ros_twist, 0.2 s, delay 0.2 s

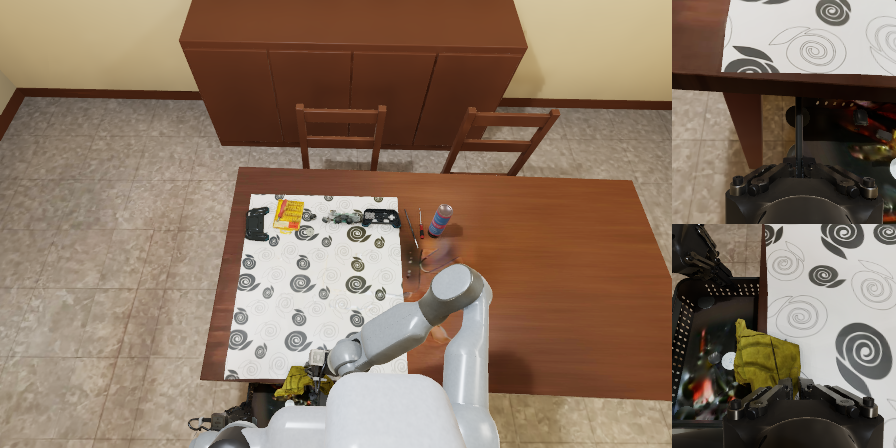R 220 129 22, 1 44 -90, 100 -1 1, 9. L 120 318 -70, 50 -13 -86, -2 -99 13, 6. Camera 60 28 1347, 47 1 -89, 2 -100 0

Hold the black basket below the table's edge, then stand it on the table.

right_twist: {linear: {x: -0.031, y: 0.001, z: 0.000}, angular: {x: 0.00, y: 0.00, z: 0.00}}
right_gripper: {position: 0.000}
left_twist: {linear: {x: 0.000, y: 0.000, z: 0.000}, angular: {x: 0.00, y: 0.00, z: 0.00}}
left_gripper: {position: 0.000}
